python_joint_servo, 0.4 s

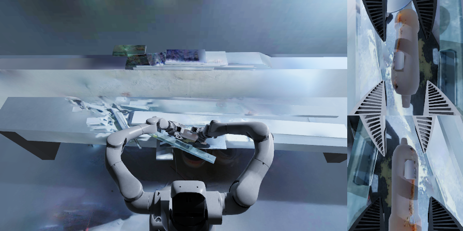R joints 58 -36 -134 -108 83 -39 -8, 555 -116 96, 37 14 -92, 89 -33 31, 97. L joints -32 41 108 -89 -22 11 -34, 593 0 94, 24 -48 -84, -86 30 -42, 84. Camera -145 35 1451, 55 2 -83, 1 -100 -2
right.servo_j([1.011, -0.620, -2.346, -1.885, 1.444, -0.678, -0.146])
right.gripper.move(0.097)
left.servo_j([-0.564, 0.710, 1.889, -1.558, -0.376, 0.194, -0.587])
left.gripper.move(0.084)

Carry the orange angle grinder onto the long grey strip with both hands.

right.servo_j([0.979, -0.597, -2.341, -1.845, 1.434, -0.662, -0.143])
left.servo_j([-0.542, 0.673, 1.887, -1.509, -0.369, 0.176, -0.579])
